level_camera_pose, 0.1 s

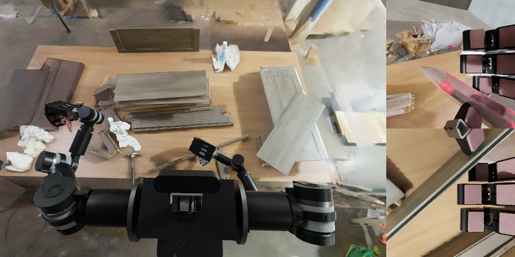R 43 1342 453, -68 71 -19, -23 4 97, 9, tips -19 94 159, -32 115 145, -39 117 105, -36 136 81. L -820 1118 584, -33 81 48, 90 12 42, 15, tips -18 -100 156, -27 -130 147, -41 -130 108, -39 -147 82. Camera 1370, 0 90 43, 100 0 0
R511835363432571481477504597009t500500500i500500500m500500500r500500500 L295780396467581548590512542015t500500500i500500500m500500500r500500500

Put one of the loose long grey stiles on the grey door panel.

R511831363432571481477504597007 L305777409474581553595512529014t501500500
